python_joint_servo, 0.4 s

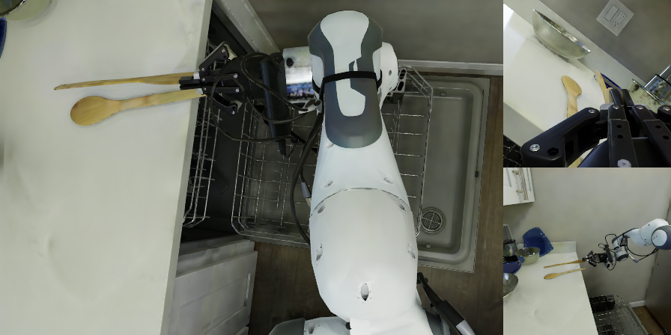R joints -1 49 7 -85 89 91 9, 670 323 85, -7 100 6, 80 2 60, 5. Camera 455 0 856, 8 25 -96, 3 -97 -25
arm.servo_j([-0.013, 0.852, 0.123, -1.485, 1.558, 1.583, 0.160])
arm.gripper.move(0.005)

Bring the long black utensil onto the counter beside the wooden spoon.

arm.servo_j([-0.021, 0.812, 0.125, -1.523, 1.555, 1.593, 0.548])
arm.gripper.move(0.000)
